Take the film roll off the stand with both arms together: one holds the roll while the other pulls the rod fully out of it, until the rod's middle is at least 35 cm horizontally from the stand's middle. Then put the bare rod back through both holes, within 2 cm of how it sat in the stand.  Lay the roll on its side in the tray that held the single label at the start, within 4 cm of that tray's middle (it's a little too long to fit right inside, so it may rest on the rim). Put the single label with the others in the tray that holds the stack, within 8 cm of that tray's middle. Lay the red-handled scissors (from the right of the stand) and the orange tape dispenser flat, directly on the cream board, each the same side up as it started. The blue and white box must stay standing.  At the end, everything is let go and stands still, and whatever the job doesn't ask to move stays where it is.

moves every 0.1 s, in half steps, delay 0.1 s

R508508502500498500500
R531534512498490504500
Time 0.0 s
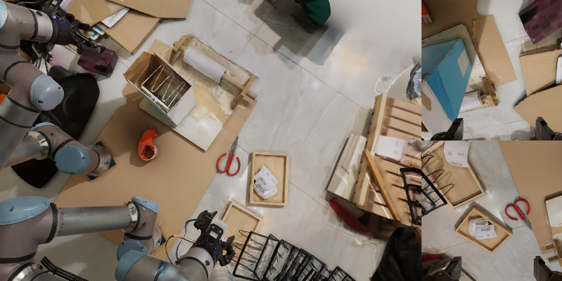C585 R507699201538588528444498583088 L405697352540587528442500582088

R563574526494480508500
R595628552489468511500
R615686581483456515500
R594660574485464511500
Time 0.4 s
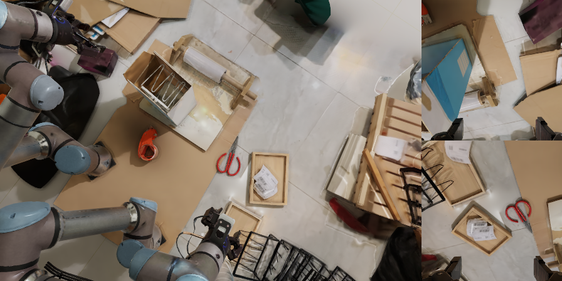C585 R514707203534590528439498579088 L405697352540587528442500582088

R590704601483456513500
R573744628479450515500
R552704607483458513500
R530744630481452513500
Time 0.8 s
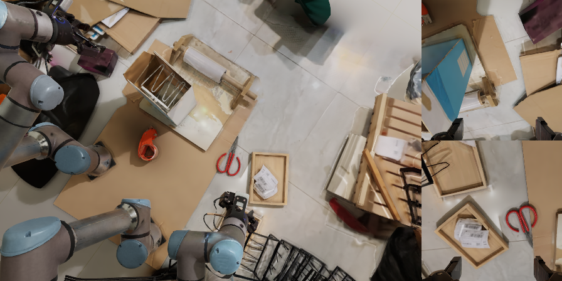C585 R526730215524593527425499567088 L405697352540587528442500582088

R514684599485464509500
R493718616483458509500
R471740624481454511500
R468696600484464507500
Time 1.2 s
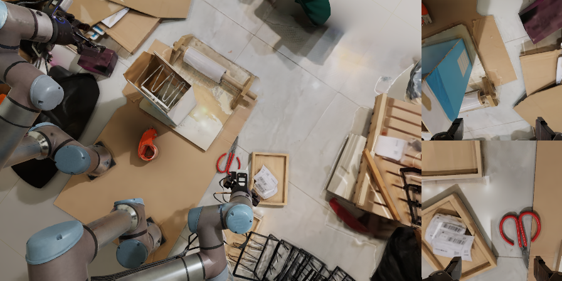C585 R529756228515596524415500553088 L405697352540587528442500582088

R452702599484462507500
R443682587486466507500
R448652569488472505500
R459608548492480504500
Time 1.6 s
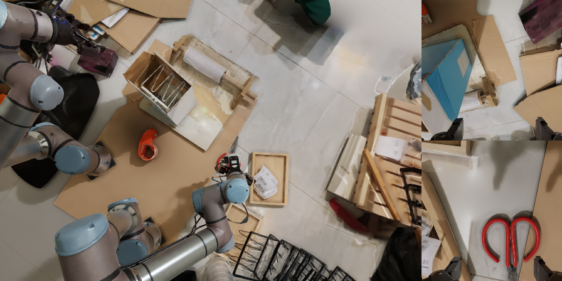C585 R524780241508598519408500538088 L405697352540587528442500582088

R472566528494488502500
R485536515496494502500
R492518508
R496508504
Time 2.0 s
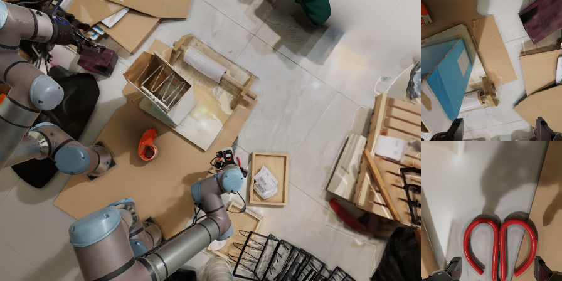C585 R520790245506598517405500532088 L405697352540587528442500582088

R498504502
hold
hold
hold
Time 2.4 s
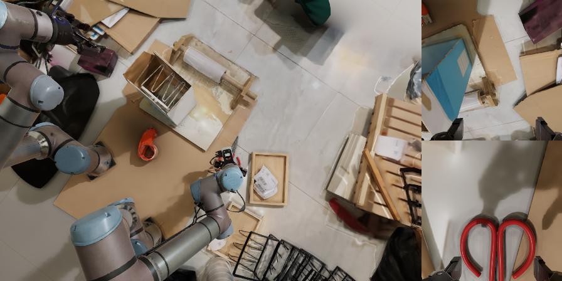C585 R519791245505599516405500532088 L405697352540587528442500582088

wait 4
R502500500502500500460
R500504502500500500460
R500506502500500500460
R500508502
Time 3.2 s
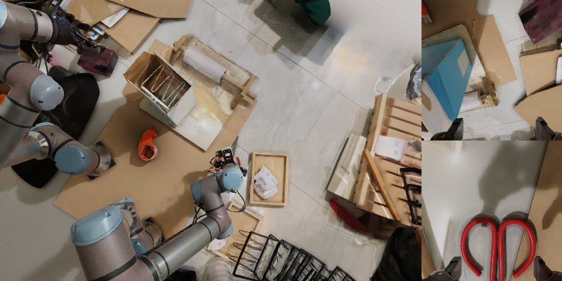C585 R520791246505599516405500532082 L405697352540587528442500582088

R500510502500500500465
R500510502500500500480
R498510502500500500494
R498510502500500500494
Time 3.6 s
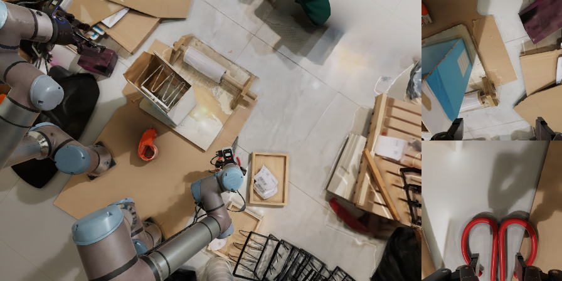C585 R520792246505599516405500532046 L405697352540587528442500582088

R496510502
R496512502
R496512502
R496512502
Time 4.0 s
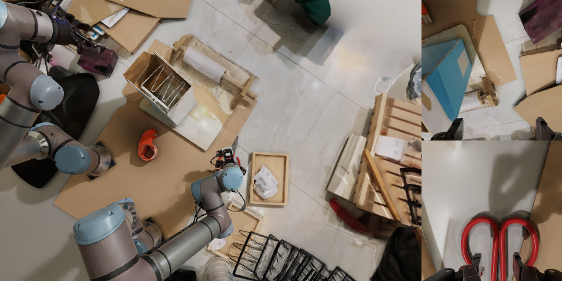C585 R520793246506598516405500532042 L405697352540587528442500582088

R496512502
R496512502
R496512502
R496512502
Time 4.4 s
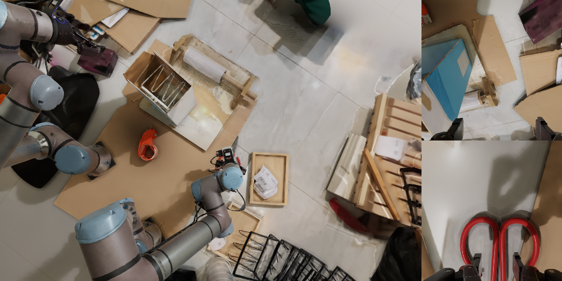C585 R520794246506598516405500532041 L405697352540587528442500582088

R496510502
R496510502
R496510502
R496512502
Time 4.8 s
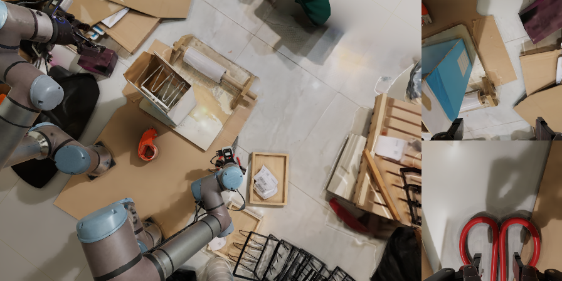C585 R520795246506598516405500532041 L405697352540587528442500582088

R496512502
R496512502
R496512502
R496512502
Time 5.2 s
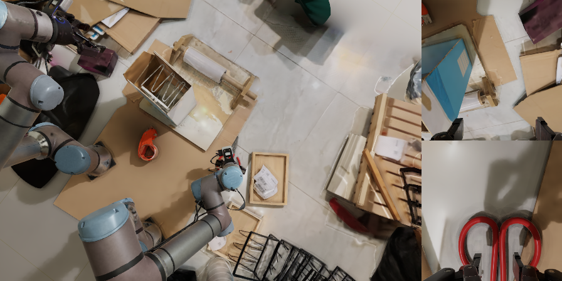C585 R520795247506598516405500532041 L405697352540587528442500582088

R496512502
R496512502
R496512502
R496512502
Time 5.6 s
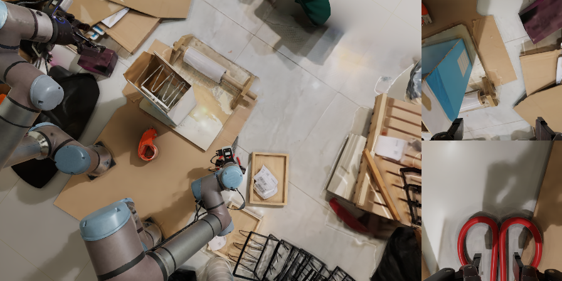C585 R520796247506598517405500532041 L405697352540587528442500582088

R496512502
R496512502
R496512502
R496512502
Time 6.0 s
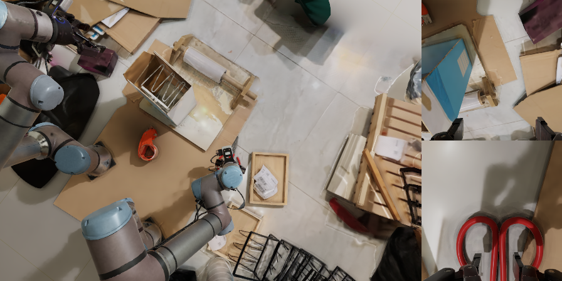C585 R520797247506598517405500532041 L405697352540587528442500582088

R496512502
R496512502
R496512500
R496510500
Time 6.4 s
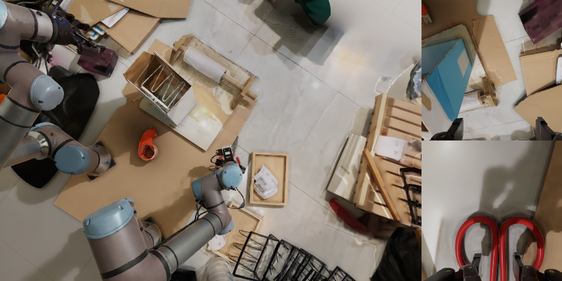C585 R520798247506598517405500532041 L405697352540587528442500582088

R496510500
R496508500
R496508500
R496508500
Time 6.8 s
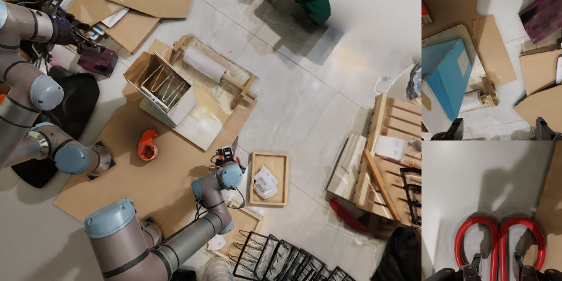C585 R520799248506598517405500532041 L405697352540587528442500582088

R496508500
R496508500
R496508500
R498506500
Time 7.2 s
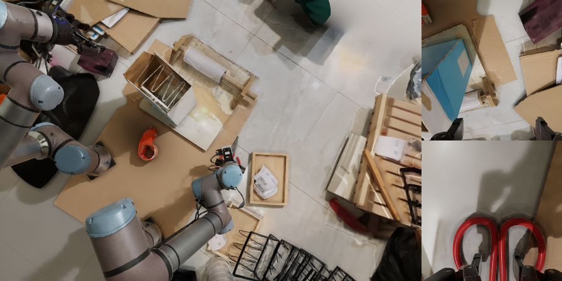C585 R520800248505598516405500532041 L405697352540587528442500582088

R498506500
R498504498
R498504498
R498504498
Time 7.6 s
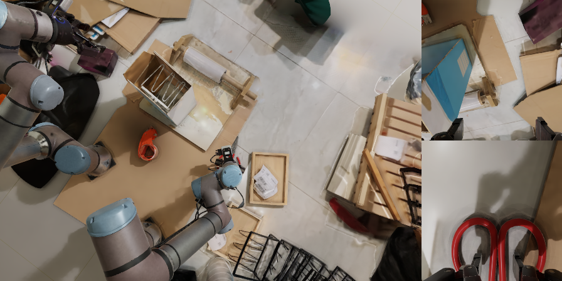C585 R520801248505599516405500532041 L405697352540587528442500582088

R500504500
R500504500
R500504500
R500504500
R500504500
R500506500
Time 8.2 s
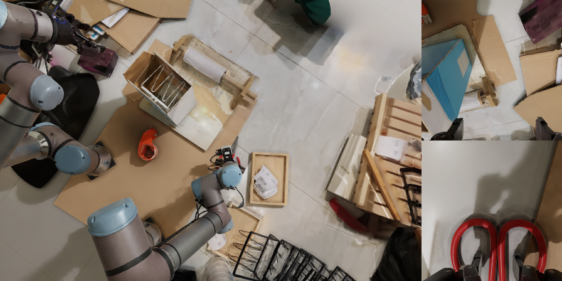C585 R520801248505599516405500532041 L405697352540587528442500582088

R500500500
hold
R500498500
R500496502
R500494502
R500492502
R500492502
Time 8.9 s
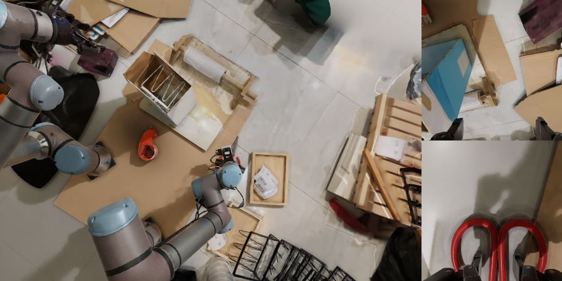C585 R520801248505599516405500532042 L405697352540587528442500582088

R502492502
R502490502
R502490500
R502492500502500498460
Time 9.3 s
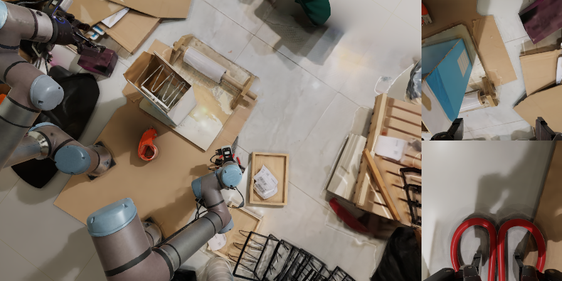C585 R520801248505599516405500532042 L405697352540587528442500582088

R502494500500500498460
R500496500500500498460
hold
R500500498500500500469
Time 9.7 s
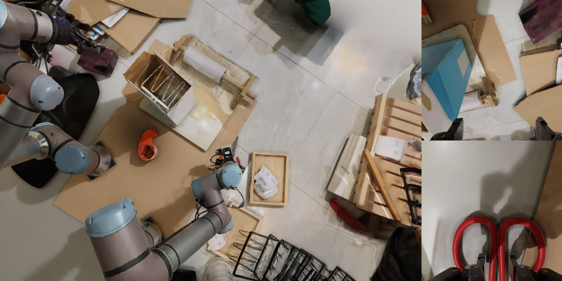C585 R520800248506598516405500532026 L405697352540587528442500582088

R498500500500500500479
R500500500500500500479
R500500500500500500479
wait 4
R500472502
R498444504502498500490
R489410523506486500490
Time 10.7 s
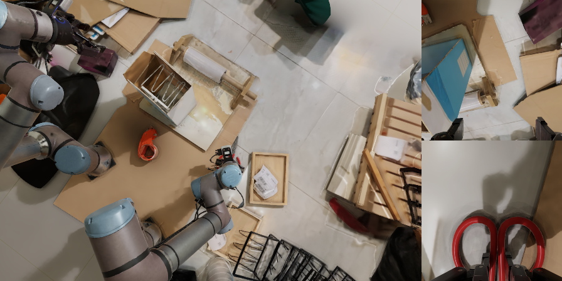C585 R520799248506598516405500532021 L405697352540587528442500582088

R479384545510472501490
R470374566512460501490
R461372580516450501490
R457372590516444501490
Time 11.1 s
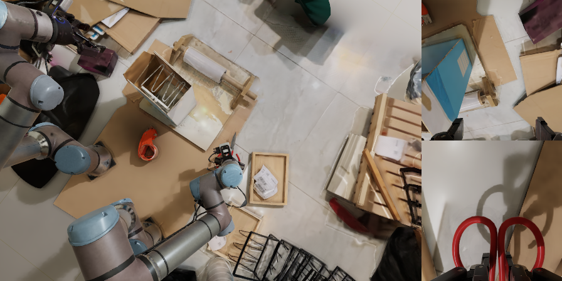C585 R518787252504598520403499523021 L405697352540587528442500582088

R454374593518442501490
R454374597518440501490
R452374597518438501490
R457388588518444499490
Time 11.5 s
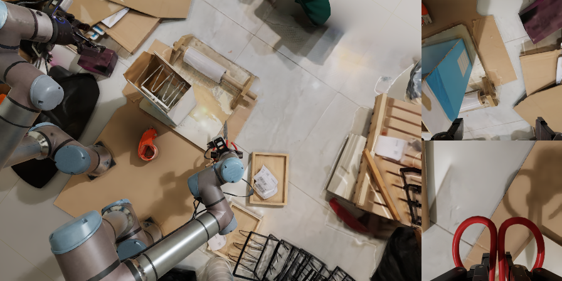C585 R512772263498596527400498499021 L405697352540587528442500582088

R461400578516452499490
R473428554512466499490
R484454535508478500490
R491474519504488500490
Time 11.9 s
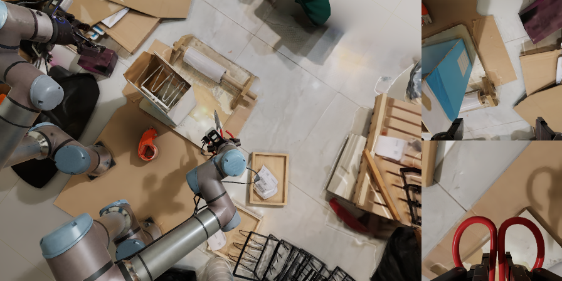C585 R508760272492594532402499479021 L405697352540587528442500582088

R495486510502494500490
R498492506
R500494504
R500496502
